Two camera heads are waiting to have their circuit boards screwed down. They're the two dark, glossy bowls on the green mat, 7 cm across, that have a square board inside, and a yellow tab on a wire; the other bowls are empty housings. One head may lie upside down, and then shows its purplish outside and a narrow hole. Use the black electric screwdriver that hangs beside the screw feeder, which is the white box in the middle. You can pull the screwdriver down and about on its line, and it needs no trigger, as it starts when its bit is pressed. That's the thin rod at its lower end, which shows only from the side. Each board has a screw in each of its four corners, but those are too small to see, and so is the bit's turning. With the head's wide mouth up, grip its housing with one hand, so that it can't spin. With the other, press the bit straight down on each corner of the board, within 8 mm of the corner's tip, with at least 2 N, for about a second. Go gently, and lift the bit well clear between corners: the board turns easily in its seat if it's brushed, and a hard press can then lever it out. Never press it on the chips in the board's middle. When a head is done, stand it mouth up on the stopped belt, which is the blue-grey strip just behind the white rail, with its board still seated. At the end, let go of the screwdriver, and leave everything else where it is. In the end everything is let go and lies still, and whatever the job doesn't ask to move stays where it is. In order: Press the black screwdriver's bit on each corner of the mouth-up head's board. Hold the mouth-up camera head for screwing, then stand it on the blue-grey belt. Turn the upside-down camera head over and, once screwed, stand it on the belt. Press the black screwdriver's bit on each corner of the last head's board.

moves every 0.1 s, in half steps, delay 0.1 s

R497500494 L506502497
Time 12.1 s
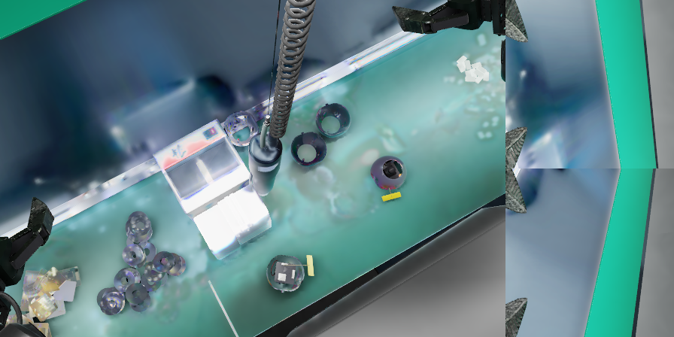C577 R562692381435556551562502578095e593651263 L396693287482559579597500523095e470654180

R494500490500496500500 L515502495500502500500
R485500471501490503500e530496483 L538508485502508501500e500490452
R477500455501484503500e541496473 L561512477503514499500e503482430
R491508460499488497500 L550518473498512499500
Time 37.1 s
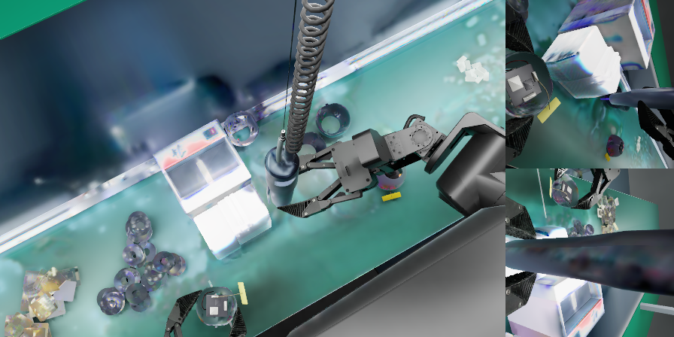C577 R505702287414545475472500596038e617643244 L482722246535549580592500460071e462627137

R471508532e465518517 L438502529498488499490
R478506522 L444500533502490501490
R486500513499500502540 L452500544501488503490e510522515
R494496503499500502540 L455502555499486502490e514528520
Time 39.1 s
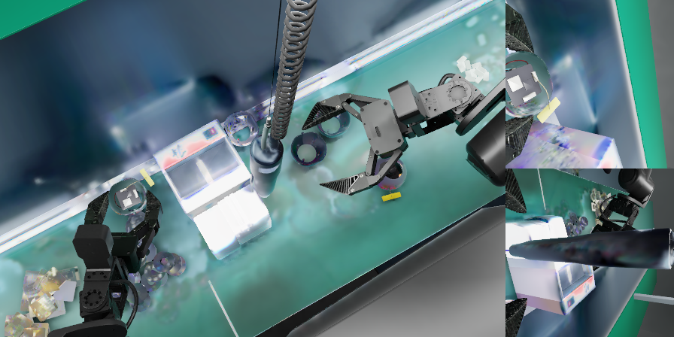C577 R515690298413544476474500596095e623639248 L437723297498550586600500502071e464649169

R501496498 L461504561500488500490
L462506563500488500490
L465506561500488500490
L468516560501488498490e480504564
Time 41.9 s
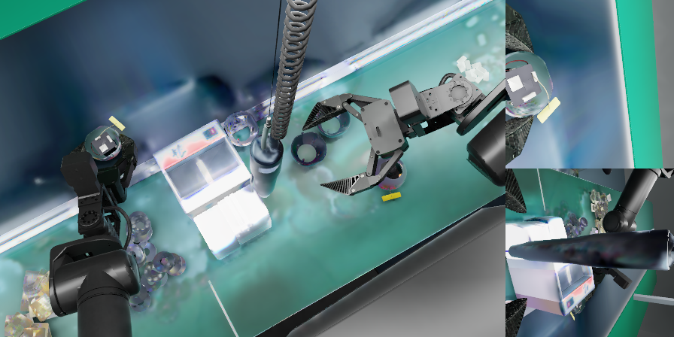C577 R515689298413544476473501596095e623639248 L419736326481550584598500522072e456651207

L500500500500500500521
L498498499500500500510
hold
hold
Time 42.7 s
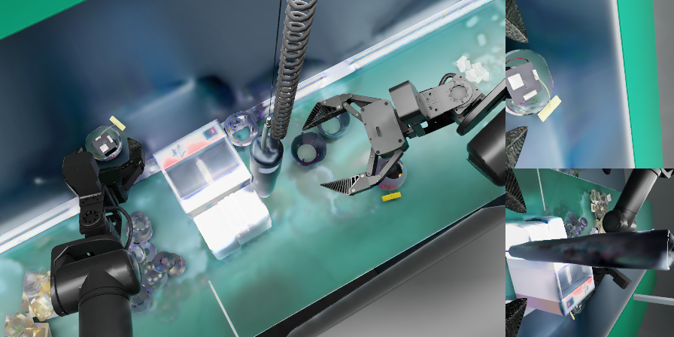C577 R515689298413544476473500596095e623639247 L420736326482550584598500521094e456651206

R515510502501502494500 L505466471
R523514504500504491500 L508454458
R528514504500506491500 L511444456501500498500
R528516504500506491500 L515444453501502494500
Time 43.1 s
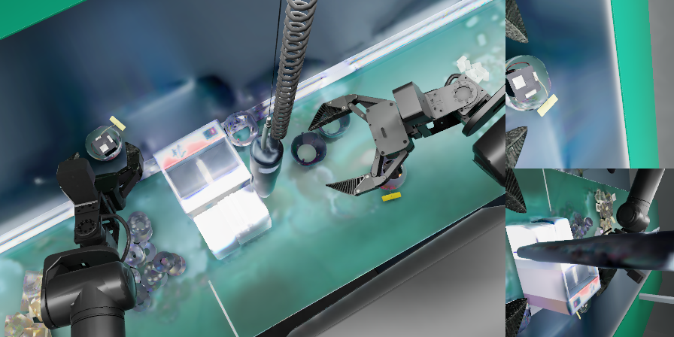C577 R518691298415547477475501597095e624638247 L421728320482550584598499521094e454651194

R521512503501504494500 L511458465e483490442
R523514504502506492500 L515466462500502488500
R529516505501506489500 L526464455498504478500
R533518503500506488500 L529466450498506471500
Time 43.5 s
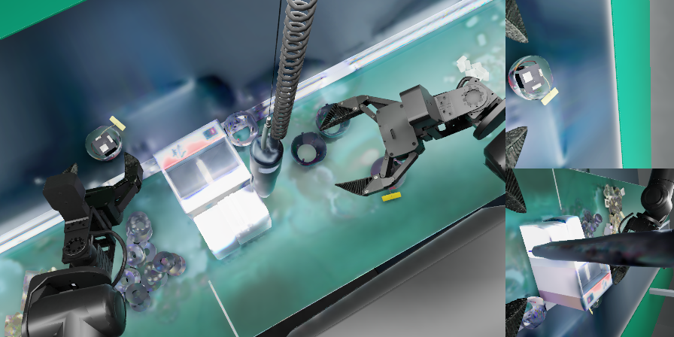C577 R523693299417552481478501598095e627636245 L425719313487552585598491520094e451649181

R534518505501506489500 L530474448498506467500
R534518505501506489500 L530478448499506465500
R534520505500508488500 L530480448496506466500
R535518504500508488500 L528480447496506466500
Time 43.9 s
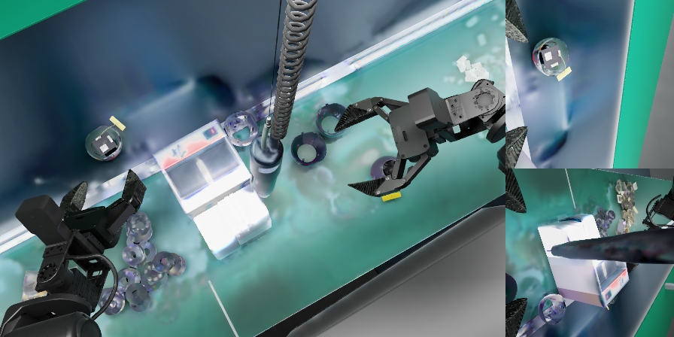C577 R530697300420558485483502598095e630633243 L433714302505553584593466516094e449645171

R535518504501506489500 L529478450499508465500
R534518505501506489500 L528480447499506465500
R534518505501506489500 L528480447496506466500e501488473
R534518505501506489500 L530482448496506466500e502490476
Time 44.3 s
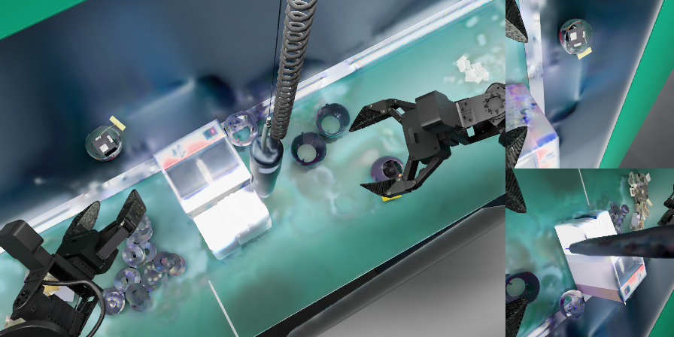C577 R537700301424564488487503599095e632631241 L440709292524550583581443511094e446641164

R535518504501508489500 L528478451497506464500
R535518504501508489500 L530482448497506464500
R535518504499506490500 L525484448496506466500
R534518505499506490500 L530486448496506466500
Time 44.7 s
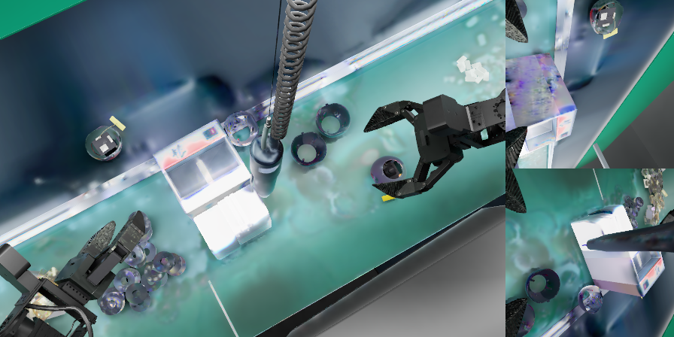C577 R543703302429570492492503600095e634629238 L448704282541542581563423508094e445639160

R534518505501508489500 L529484450496506466500
R535518504501508489500 L530484448497506464500
R533518503501506489500 L528484447497506464500
R534518505501506489500 L530484448495506465500
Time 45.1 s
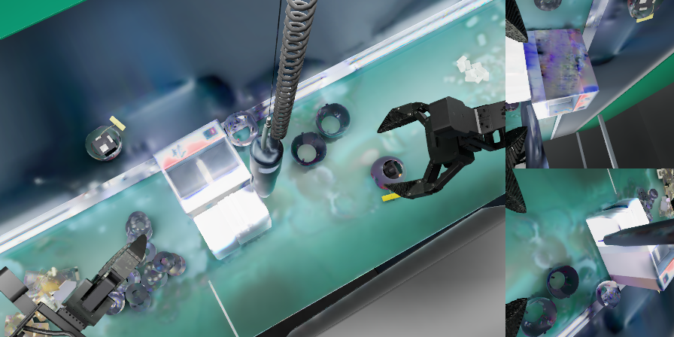C577 R550707303434575496497503600095e635627237 L455699272555530578541409506094e444636157

R534516505500506488500 L531484449495506465500
R534518505500508488500 L532484447497506464500
R532516504501508489500e499498486 L533486445496508463500
R533518503501506489500 L534486448496508463500
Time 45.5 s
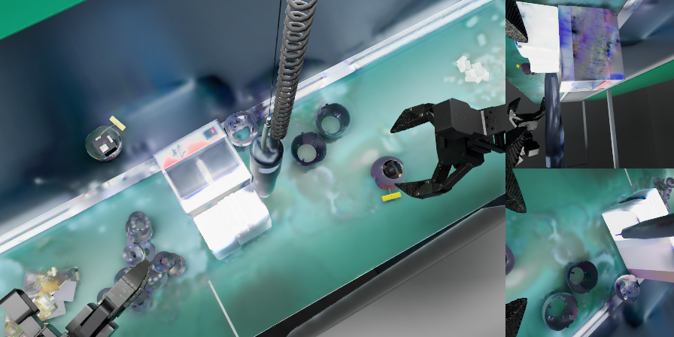C577 R557710304440580499502502600095e636626236 L462694261565514574515401506094e442634156

R532516504500506491500 L532484452497506464500e505506503
R534518505501506489500 L535482451497506464500e508506502
R536518505501508489500 L533482454497506464500
R522512501499506493500 L521494471496504479500
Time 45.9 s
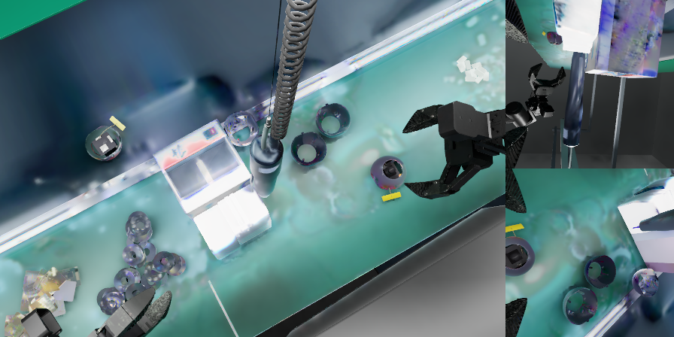C577 R563714305445584502506501600095e636625234 L469689251570496571488401507094e442635156

R517510503500504496500 L517496475496504484500
R519510504501504494500 L519488471498504478500
R521512503501504494500 L521492471497506480500
R515508502 L513496482498504487500
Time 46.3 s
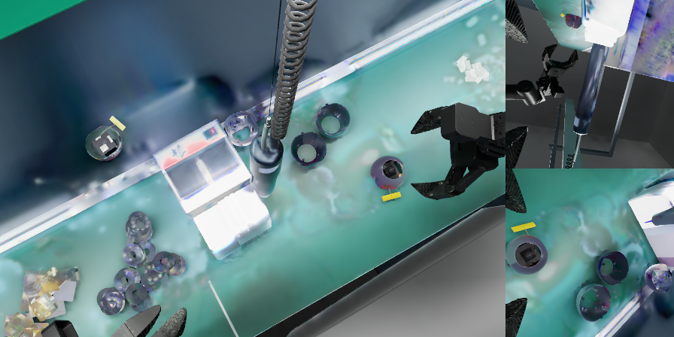C577 R567716305449586504509501600095e637624233 L473687245571486569473404509094e442635157

R512506502500502496500 L508496486499502490500
R512508502500504496500 L511496485499502490500
R508506502 L511498485499502490500
R509506500499502497500 L508498486499502490500
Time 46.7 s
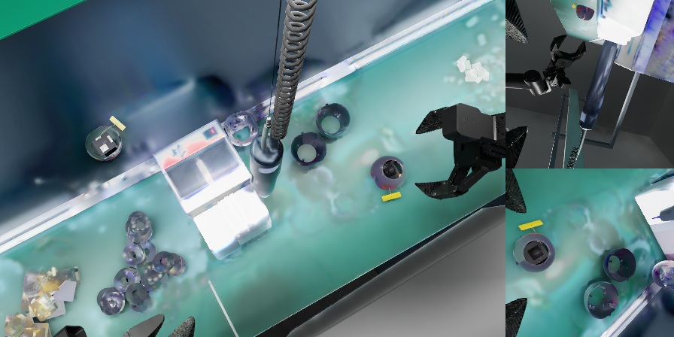C577 R570716306451587505510500599095e637624233 L475686242571481568465407510094e442635157

R511506501 L509498489499502493500
R511506501500502496500 L509496489499502493500
R510506503 L509496489499502493500
R504504500 L504500493
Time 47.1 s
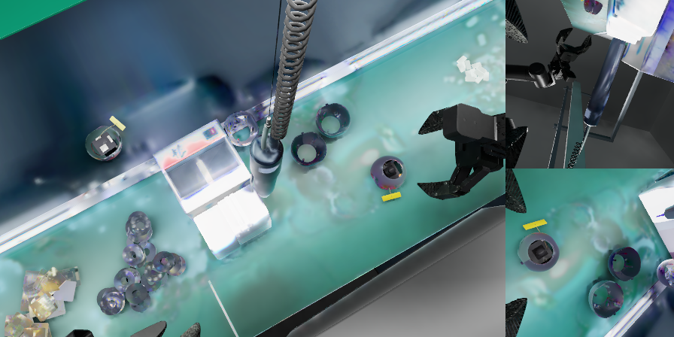C577 R571717306453588505511500599095e637624233 L477684240570476567460409510094e442635157

hold
hold
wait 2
R501512498
R501522498
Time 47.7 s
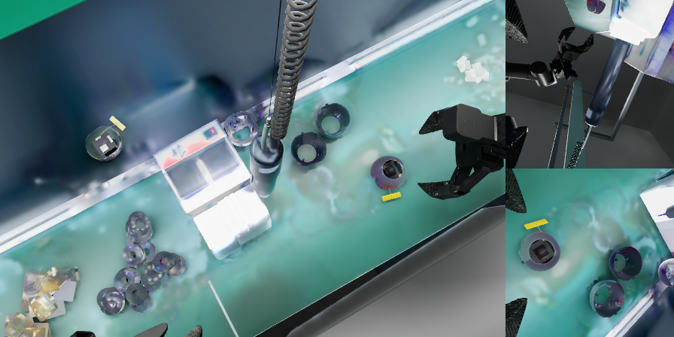C577 R572718306453588505511500599095e637624233 L477685239570476567459409511094e442635157

R497544498
R492564498
R492560498
R483554502
